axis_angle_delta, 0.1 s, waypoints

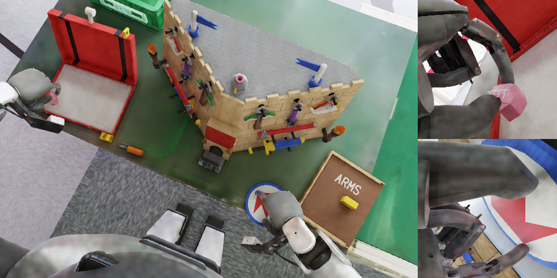R 257 -178 17, 0 -20 -98, 78 61 -13, 72, tips 96 76 119, 82 191 113, 44 105 59, 26 112 67, 5 111 69. L 349 553 43, 11 23 -97, -90 43 0, 14, tips 46 -114 133, 37 -147 129, 12 -108 69, -7 -113 76, -29 -111 74. Camera 183 -33 974, 22 9 -97, 36 -93 0

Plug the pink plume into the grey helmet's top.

right position: -1.1 -0.1 -0.3; rotation: -0.55 0.79 0.27 1.0; gripper: 7.6; thumb: 0.0 0.1 0.0; index: 0.0 -0.2 0.1; ring: 0.0 0.0 0.0
left position: 0.0 0.0 0.0; rotation: 0.10 0.91 0.41 0.3; gripper: 0.0; thumb: 0.0 0.0 0.0; index: 0.0 0.1 0.0
